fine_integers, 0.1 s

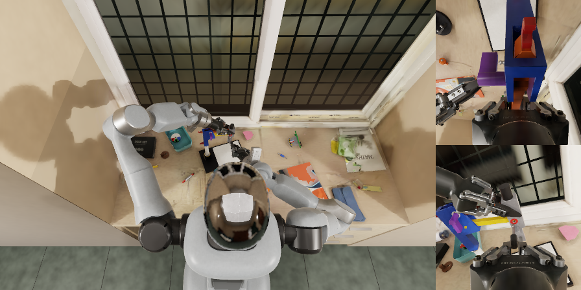R 490 -27 215, 78 36 -51, 19 -92 -34, 13. L 559 -27 236, 15 -69 -71, 98 21 0, 25. Camera -151 26 1309, 50 2 -86, 0 -100 -2
48996,-2687,21491,-24279,-174,-12627,1252,55856,-2651,23567,15452,19079,-6381,2525

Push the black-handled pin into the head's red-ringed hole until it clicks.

49497,-2578,21668,-24205,-111,-12686,0,55640,-2715,23539,15507,19068,-6431,0
